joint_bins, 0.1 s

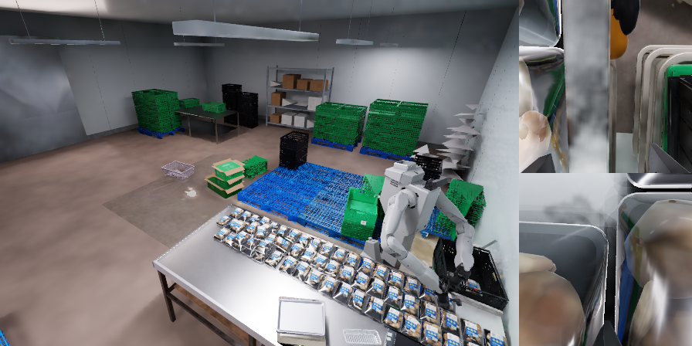R joints -56 -59 92 86 -76 -33 -1, 592 -303 28, 34 25 -90, 50 -86 -5, 0. L joints 54 14 -85 -74 -23 -2 75, 510 -121 44, -14 -12 -98, -48 87 -3, 53. Torso joints -222. Base. Camera 961 -2042 1727, -79 42 -45, 47 88 0

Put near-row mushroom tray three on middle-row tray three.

131 129 124 126 132 128 132 0 127 129 128 127 127 128 127 154 128 128 128 128
